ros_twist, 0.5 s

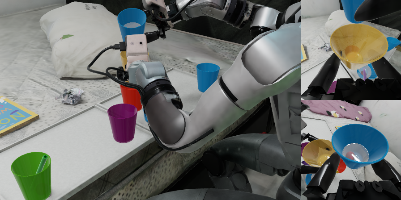R 451 1 253, 68 60 -43, 73 -49 47, 63. L 406 42 170, 75 -57 -32, -60 -80 0, 63. Camera -181 583 513, 61 -63 -48, -71 -70 0

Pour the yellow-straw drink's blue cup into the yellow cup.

right_twist: {linear: {x: 0.000, y: -0.001, z: -0.002}, angular: {x: 0.00, y: 0.00, z: 0.00}}
right_gripper: {position: 0.047}
left_twist: {linear: {x: -0.001, y: 0.000, z: 0.001}, angular: {x: 0.00, y: 0.00, z: 0.00}}
left_gripper: {position: 0.047}
